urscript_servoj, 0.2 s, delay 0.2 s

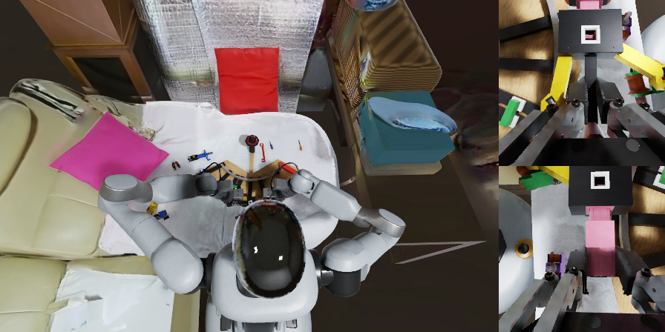R joints -25 43 -33 102 9 -35 -53, 374 -44 146, 0 50 -86, 100 -1 0, 28. L joints -26 -44 98 -104 -50 16 22, 374 71 145, 0 -50 -87, -100 0 0, 12. Camera -80 34 1396, 47 -1 -88, -2 -100 -1
servoj([-0.4288, 0.7564, -0.5740, 1.7817, 0.1546, -0.6130, -0.9333]) # right
rq_move(183) # right
servoj([-0.4528, -0.7740, 1.7040, -1.8162, -0.8773, 0.2762, 0.3829]) # left
rq_move(224) # left

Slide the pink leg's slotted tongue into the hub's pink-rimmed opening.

servoj([-0.4229, 0.7801, -0.5829, 1.7799, 0.1502, -0.6313, -0.9255]) # right
rq_move(255) # right
rq_move(255) # left
